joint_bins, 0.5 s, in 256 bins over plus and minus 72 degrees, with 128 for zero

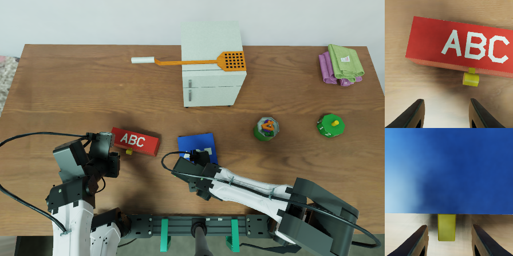R joints 63 98 48 -34 9 52, 157 -11 21, 18 1 -98, 16 -99 1, 35. L joints 19 47 28 -38 15 21, 220 284 117, 57 -7 -82, -11 -99 1, 37. Camera 67 33 794, 34 -1 -94, 0 -100 1

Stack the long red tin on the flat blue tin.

130 119 134 113 128 130 100 171 131 135 124 128 127 107
